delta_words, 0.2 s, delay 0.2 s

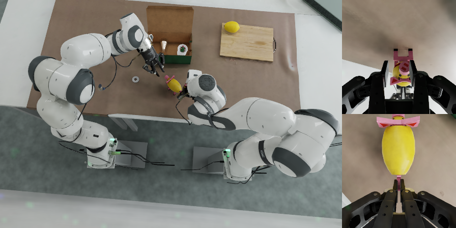R 77 1105 420, -22 95 23, 73 0 68, 7. L -51 1098 540, 43 77 -46, 74 -1 68, 36. Camera 1182, 1 97 26, 100 -1 0

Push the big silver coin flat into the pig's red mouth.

R right 0 tipaway 0 close 7 L left 63 down 17 near 4 tipaway 11 ccw 1 tipleft 11 open 8
